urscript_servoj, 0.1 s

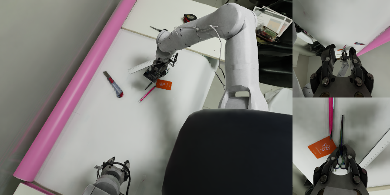R joints -124 34 81 -88 -39 -40 -11, 353 -451 14, 10 33 -94, 96 -28 0, 10. L joints 152 44 -158 -125 -171 13 43, 323 34 164, 12 -46 -88, 99 -4 16, 40. Camera 211 23 917, 15 -35 -92, -92 -39 0
servoj([-2.1593, 0.6020, 1.4072, -1.5444, -0.6762, -0.6995, -0.1972]) # right
rq_move(233) # right
servoj([2.6610, 0.7665, -2.7575, -2.1886, -2.9912, 0.2340, 0.7455]) # left
rq_move(171) # left

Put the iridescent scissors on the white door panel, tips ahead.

servoj([-2.1078, 0.6036, 1.3758, -1.5593, -0.6747, -0.7190, -0.1931]) # right
rq_move(255) # right
rq_move(170) # left
